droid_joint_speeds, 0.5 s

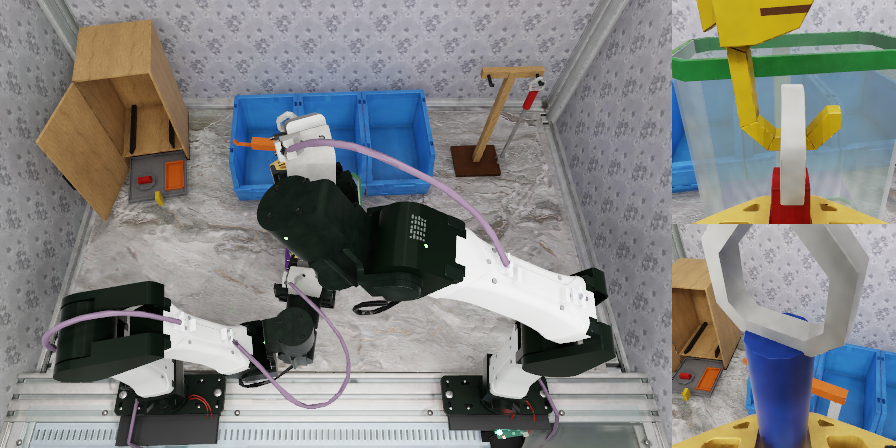R joints 80 95 122 -56 58 24, 203 45 472, 91 32 -26, 33 -94 2, 16. L joints -81 88 25 62 -73 1, 209 38 197, 99 -11 -1, -11 -99 -3, 12. Camera -153 -5 943, 49 0 -87, 0 -100 0

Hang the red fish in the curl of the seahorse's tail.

[0.00, 0.00, 0.00, 0.00, 0.00, 0.00, 1.00, 0.00, -0.01, 0.00, -0.03, 0.00, -0.01, 0.45]
